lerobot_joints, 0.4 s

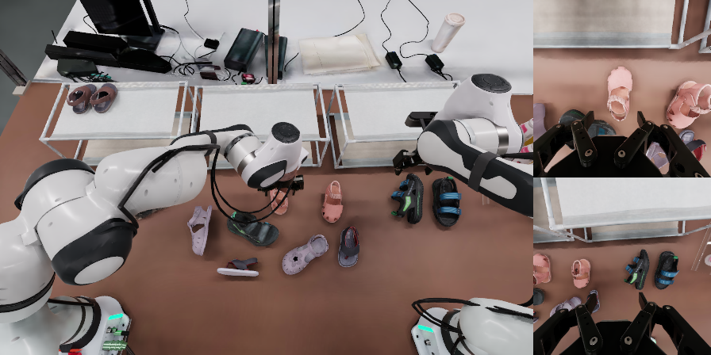R joints -15 -18 28 -139 10 121 6, 425 -412 251, 0 0 -100, 4 -100 0, 85. L joints -55 36 0 -93 -1 129 -57, 413 -23 99, 0 1 -100, 6 -100 -1, 85. Camera 6 6 1012, 46 2 -89, 3 -100 0
{"right_j1.pos": -14.8, "right_j2.pos": -17.8, "right_j3.pos": 27.8, "right_j4.pos": -138.7, "right_j5.pos": 10.0, "right_j6.pos": 121.3, "right_j7.pos": 5.6, "right_grip.pos": 100, "left_j1.pos": -54.5, "left_j2.pos": 36.0, "left_j3.pos": -0.1, "left_j4.pos": -93.3, "left_j5.pos": -0.9, "left_j6.pos": 128.7, "left_j7.pos": -56.5, "left_grip.pos": 99}

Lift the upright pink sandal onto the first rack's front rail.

{"right_j1.pos": -14.8, "right_j2.pos": -17.8, "right_j3.pos": 27.8, "right_j4.pos": -138.8, "right_j5.pos": 10.0, "right_j6.pos": 121.3, "right_j7.pos": 5.5, "right_grip.pos": 99, "left_j1.pos": -53.8, "left_j2.pos": 35.8, "left_j3.pos": -0.7, "left_j4.pos": -93.2, "left_j5.pos": -0.4, "left_j6.pos": 128.4, "left_j7.pos": -56.6, "left_grip.pos": 100}
